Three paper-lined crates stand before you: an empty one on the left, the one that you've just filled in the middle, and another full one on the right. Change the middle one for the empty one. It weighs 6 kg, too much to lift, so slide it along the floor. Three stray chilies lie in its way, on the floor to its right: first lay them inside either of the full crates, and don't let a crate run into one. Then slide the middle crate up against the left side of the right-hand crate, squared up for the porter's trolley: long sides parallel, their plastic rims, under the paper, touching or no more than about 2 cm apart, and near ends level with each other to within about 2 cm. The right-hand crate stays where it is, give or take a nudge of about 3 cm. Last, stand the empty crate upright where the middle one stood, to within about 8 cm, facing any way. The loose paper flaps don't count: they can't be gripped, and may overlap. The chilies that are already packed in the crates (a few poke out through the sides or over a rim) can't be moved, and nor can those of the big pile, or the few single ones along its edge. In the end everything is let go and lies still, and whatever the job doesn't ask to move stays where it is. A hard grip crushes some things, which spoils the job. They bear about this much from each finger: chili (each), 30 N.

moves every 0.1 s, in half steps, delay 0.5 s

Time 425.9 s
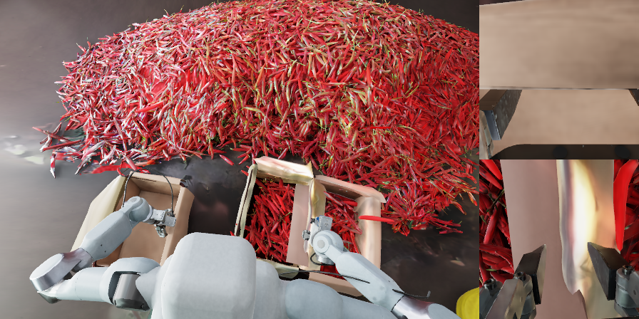C566 R586814298507596525597499477039e630695216 L430854313531595494482500402090e364741249

L568494518
L568492518
L566494518
L566494518
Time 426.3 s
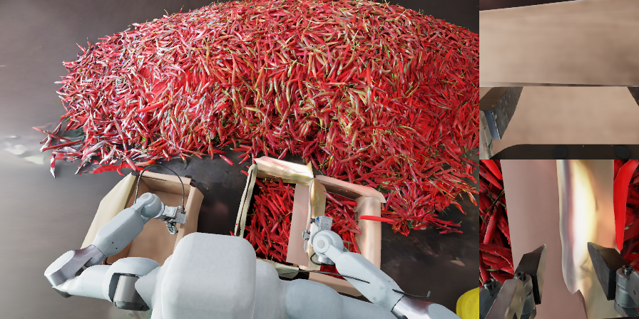C566 R586814298507596525597499477039e630695216 L443853317531595493481499402090e370750254

L567494520502504500500
L571494520
L567494520
L565496521
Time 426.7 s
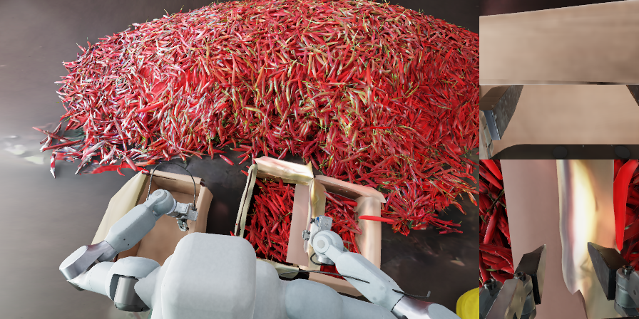C566 R586814298507596525597499477039e630695216 L454852320531595493480500402090e376757258

L565496521500502498500
L563496521
L563496523500504500500
L563496523
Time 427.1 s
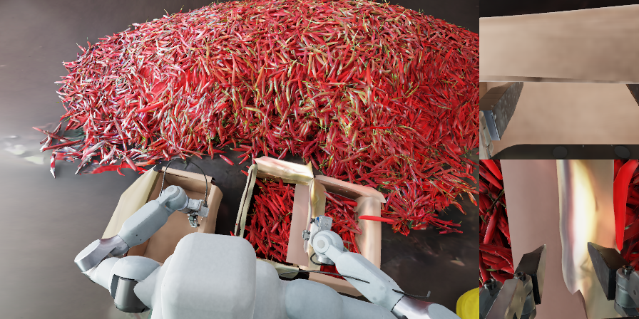C566 R586814298507596525597499477039e630695216 L467851325531595493478500402090e384763265

L566496525
L564496525
L564496525500502498500e541504545
L555498524e537500544
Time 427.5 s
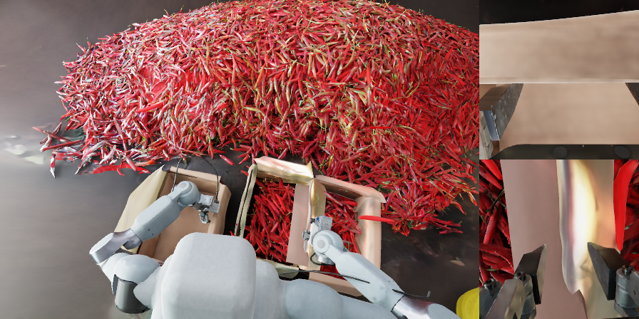C566 R586814298507596525597499477039e630695216 L481851329531595492477500403090e394768273

L547498524
L535498516502502502500
L528498511
L506498509
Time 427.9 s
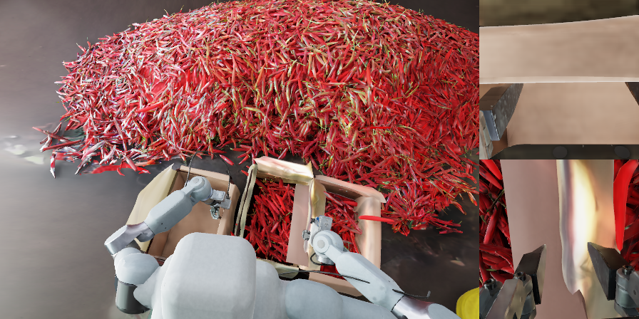C566 R586814298507596525597499477039e630695216 L493850333532594491476499403091e402771279

L487496508
L487496505
L493498505
L500498502e493494505
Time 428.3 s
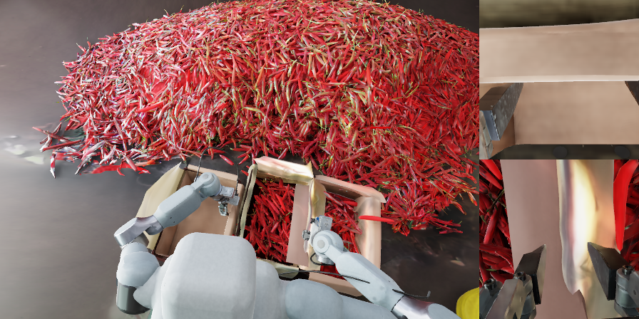C566 R586814298507596525597499477039e630695216 L500849337531595492475500403091e407771285

Le493494505
L496500503
hold
hold
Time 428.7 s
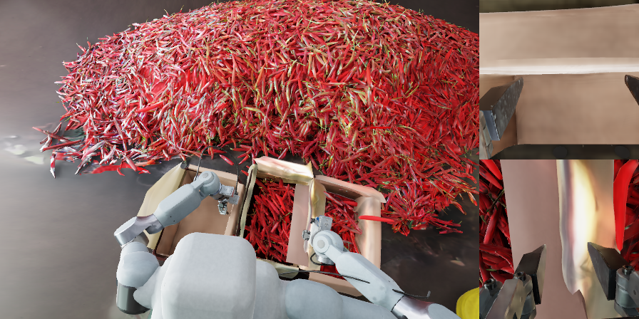C566 R586814298507596525597499477039e630695216 L499849338531595492475500403091e407770285

hold
hold
hold
hold
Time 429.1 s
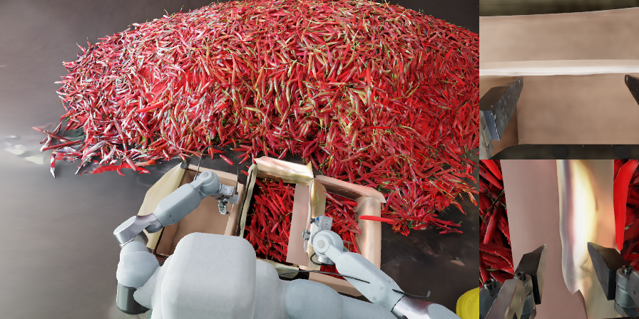C566 R586814298507596525597499477039e630695216 L499849338531595492475500403091e405769286

L478482504
L455462510500500498500
L440428519499498492500
L441402521497498486500
L443394523499496484500e424448498
L449396522499496482500e427442499
L457418520502498487500
L468440516501498492500
L489468504
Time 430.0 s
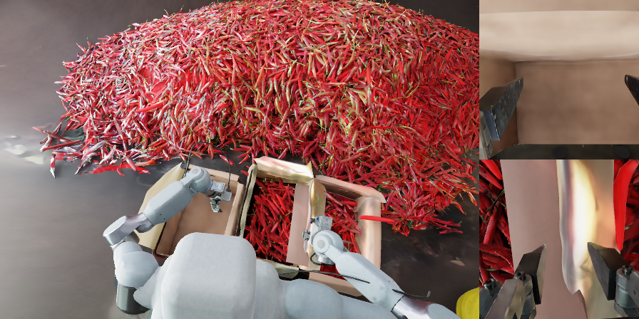C566 R586814298507596525597499477039e630695216 L488837340536593490475499403090e396764285

L495490505e489484506
Le491486508
hold
hold
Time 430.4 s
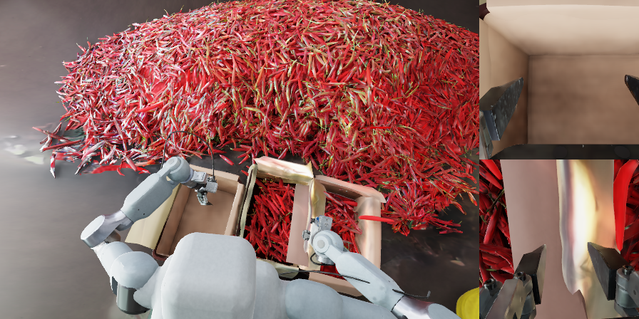C566 R586814298507596525597499477039e630695216 L479820342545589489478500403090e385756284

hold
hold
hold
hold
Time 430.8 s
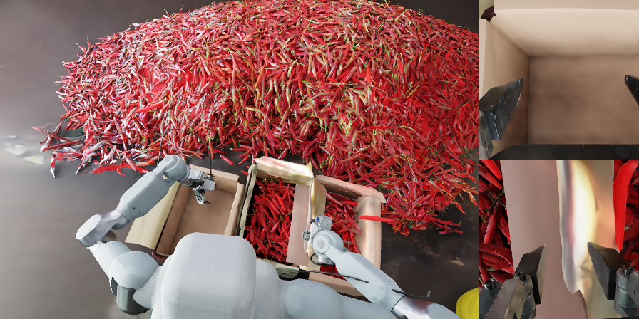C566 R586814298507596525597499477039e630695216 L478819343546588489478500403090e383754284

hold
hold
hold
hold
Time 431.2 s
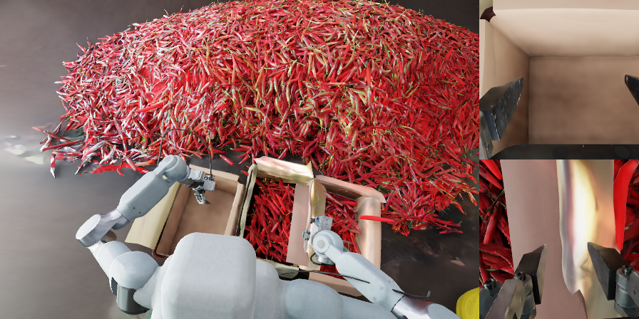C566 R586814298507596525597499477039e630695216 L478819343546588490478500403090e383754284

hold
hold
hold
hold
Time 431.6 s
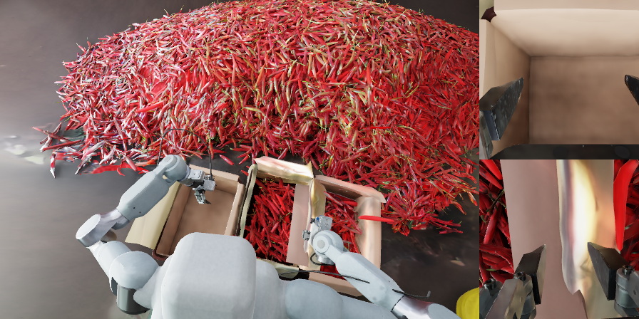C566 R586814298507596525597499477039e630695216 L478818343546588490478500403090e383753284

done
